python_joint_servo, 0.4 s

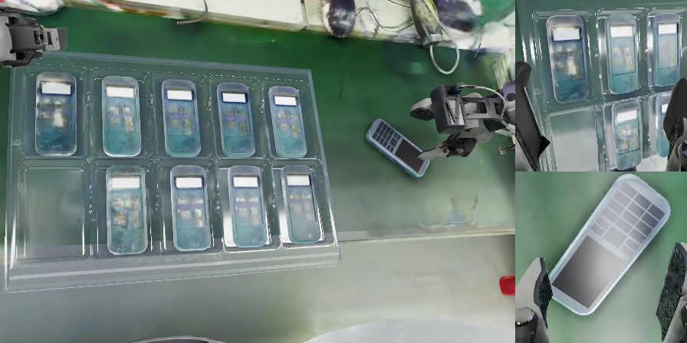R joints 35 -48 -86 -76 -41 -38 -31, 415 -359 67, 4 47 -88, 100 -6 1, 71. L joints 68 -43 -81 -118 21 30 -71, 452 242 209, 52 -35 -78, -5 -92 38, 76. Camera 146 190 704, 29 -35 -89, -11 -94 33
right.servo_j([0.605, -0.846, -1.500, -1.326, -0.715, -0.671, -0.540])
right.gripper.move(0.071)
left.servo_j([1.183, -0.747, -1.422, -2.053, 0.366, 0.525, -1.246])
left.gripper.move(0.076)

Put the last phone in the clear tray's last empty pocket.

right.servo_j([0.595, -0.861, -1.536, -1.312, -0.668, -0.665, -0.553])
right.gripper.move(0.072)
